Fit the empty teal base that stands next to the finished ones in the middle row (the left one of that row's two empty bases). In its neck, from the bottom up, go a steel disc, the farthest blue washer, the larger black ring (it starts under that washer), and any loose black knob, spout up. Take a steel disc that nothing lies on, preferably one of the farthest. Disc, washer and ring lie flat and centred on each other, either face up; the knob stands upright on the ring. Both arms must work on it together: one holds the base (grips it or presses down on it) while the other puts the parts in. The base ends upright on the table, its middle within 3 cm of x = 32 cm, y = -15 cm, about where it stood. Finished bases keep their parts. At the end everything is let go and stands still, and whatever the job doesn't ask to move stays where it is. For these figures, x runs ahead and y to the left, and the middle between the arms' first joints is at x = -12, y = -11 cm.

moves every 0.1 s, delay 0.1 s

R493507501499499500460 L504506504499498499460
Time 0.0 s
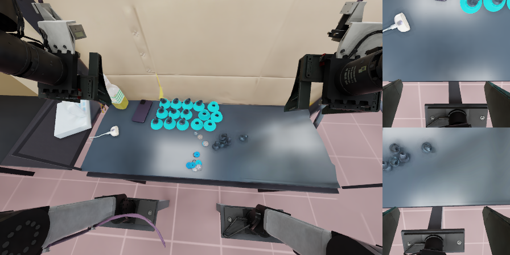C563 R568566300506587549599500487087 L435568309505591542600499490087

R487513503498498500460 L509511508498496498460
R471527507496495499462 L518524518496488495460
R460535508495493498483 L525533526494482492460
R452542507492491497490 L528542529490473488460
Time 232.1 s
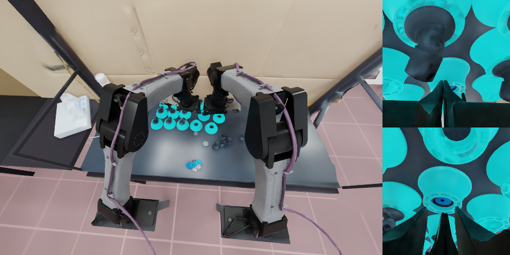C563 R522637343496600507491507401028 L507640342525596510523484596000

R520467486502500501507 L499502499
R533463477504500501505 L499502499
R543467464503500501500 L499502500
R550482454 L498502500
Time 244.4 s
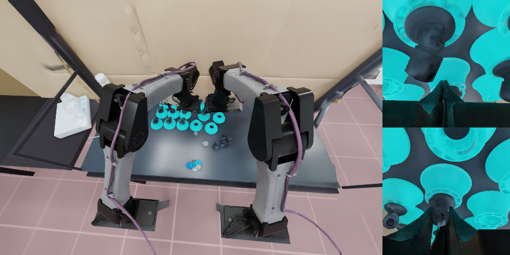C563 R522635344495599510490509401016 L507640342525596510523485596000

R500503495 L499502500
R500503495 L499502499
R500503495 L499502500
R500503496 L498502500
R500503496 L498502500
R500503496 L499502500
R500503496 L499502500
R500503496 L499502500
R500503496 L498502500
R500503497 L498502500
R500503497 L499502500
R500503497 L499502500
R500502497 L499502500
R500502497 L498502500
R500503497 L498502500
R500502498 L499502500
R500502497 L499502500
R500501499499500500525 L499502500
R500500501499500500525 L498502500
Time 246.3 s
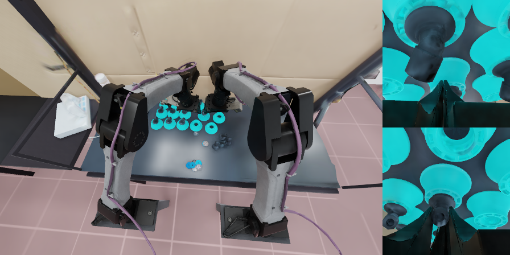C563 R522635344495599509490509401021 L507640342525596510523485596000

R499499503499500500519 L498502500
R499495507 L498502500
R498489512504501501500 L499502500
R497486514505501501500 L499502500
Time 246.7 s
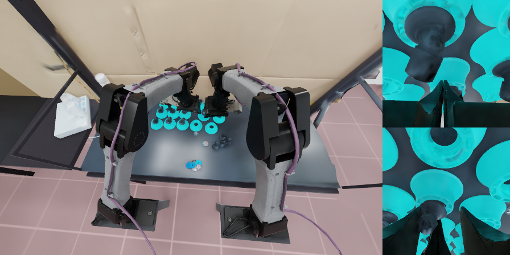C563 R522637342496600506491505401040 L507640342525596510523485596000

R497482514505501501500 L499497500501501501500
R498478515505501501500 L500492501502501500500
R498471515505501501500 L499489501
R499466516505501501500 L499486501
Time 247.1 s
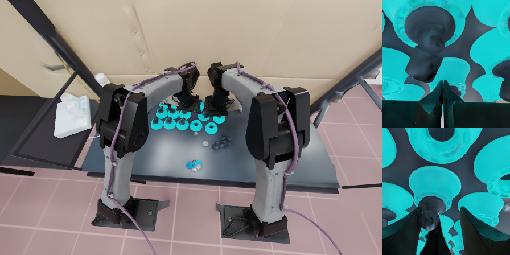C563 R522635341497600504492504400040 L507640342525596510523485596000

R502460512506501501500 L498476501
R504456509506502502500 L498466502
R510458501506502502500 L498451505506501499500
R514455499509502502500 L500435511510501497500
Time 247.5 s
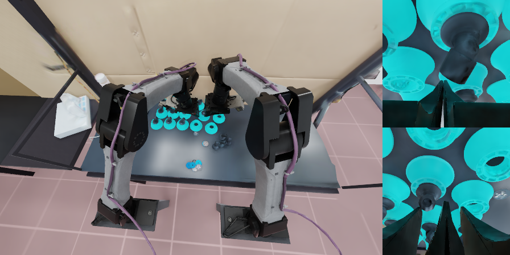C563 R523631339498600500492499400040 L505639337521598501523494597000

R513458498510501502500 L499432509512501496500
R514463499509502502500 L497431507514501495500
R512472503508502502500 L498436508515501494530
R509478505507503502500 L497445507514501495530
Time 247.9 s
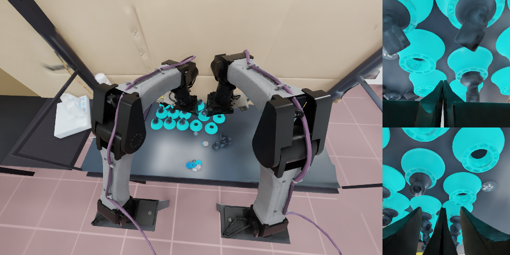C563 R525625336497600502493501400040 L504630335521598501524494597009

R507478508507503502500 L497458507512501496521
R506475510508503502500 L497466507510500497500
R506474511508503502500 L498467509510500497500
R506474511508503502500 L499464511511500496500
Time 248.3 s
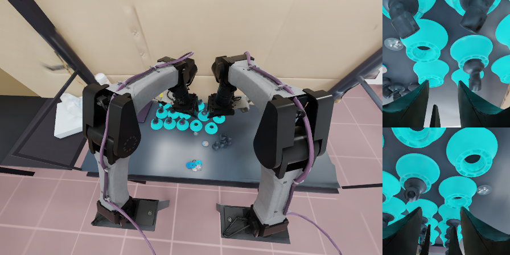C563 R525626335497600501493501400040 L503629333521598501524494597030

R504476511508502502500 L500463512511500496500
R502483509506501502500 L500463512511500496500
R499491507504501501500 L500465512511500496500
R499495505 L501472510509500497500
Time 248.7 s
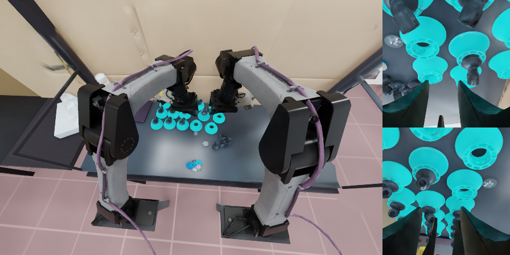C563 R527621336496600507491506401040 L502624334523597506524489596030

R499497504 L501483506505500498500
R499497503 L502493504
R499499501 L501498503
L501499502
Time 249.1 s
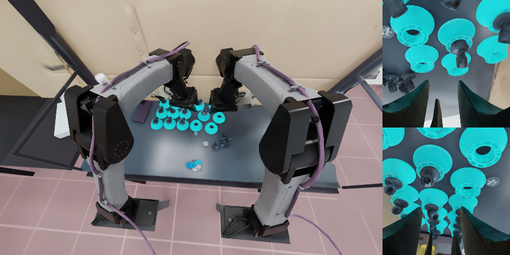C563 R527620337496600508491508401040 L503620336525596510524484596030

hold
hold
L501502500
L500502500
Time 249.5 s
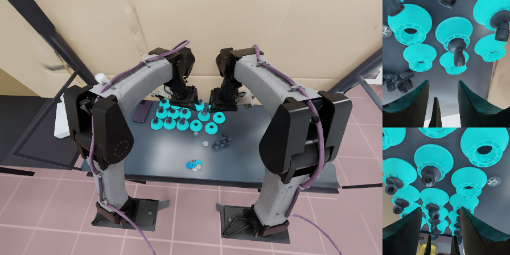C563 R527620338496600508491508401040 L503619336525596511523483596030

L500503499
L500503499
L500503499
L500503499
L500503499
L500503499
L500503499
L500503499
L500503499
R502500496499500500460 L500503499
R503499493499500500460 L500503499
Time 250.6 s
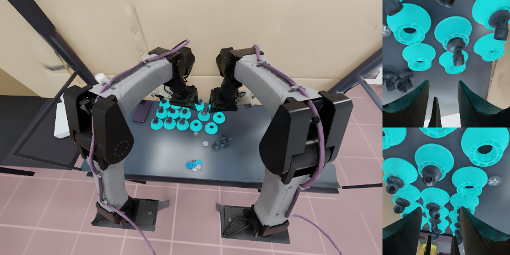C563 R527619338496600509491508401019 L503619336525596511523483596030

R505501483499499500482 L500503499
R508505475 L500503499
R512513466 L500503499
R514519461 L500503499
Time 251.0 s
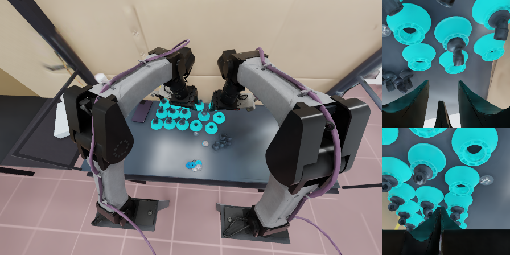C563 R528619332495599511491510401000 L503619336525596511523483596030

R515527461497499499500 L500503499
R514531464497499499500 L500502499
R511535472496499499500 L500502499
R509537478496499499500
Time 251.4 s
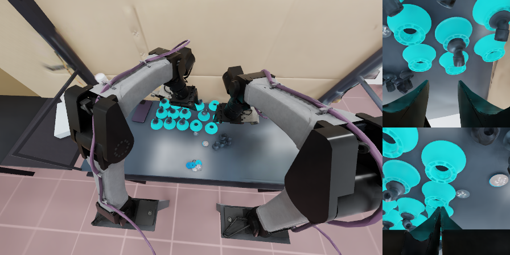C563 R531627321495599511490510401000 L503620336525596511523483596030

R506534486496499499500
R504529490496499499500
R503522493497499499500
R503521493496499499500
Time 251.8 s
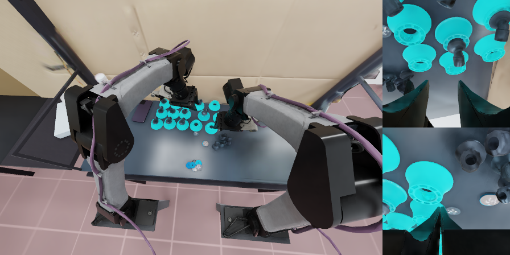C563 R532633320495599513490512401000 L503620336525596511523483596030

R504521491495499499500
R503520492495499499500
R504520491494499499500
R503520492494499499500
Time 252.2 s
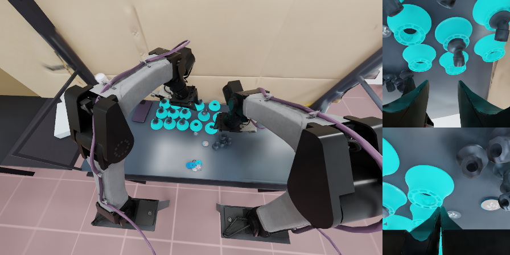C563 R532635320495599513490513401000 L503620336525596511524483596030

R504519492494499499500
R504519491494499499500
R504519490493499498500
R504519491493499498500
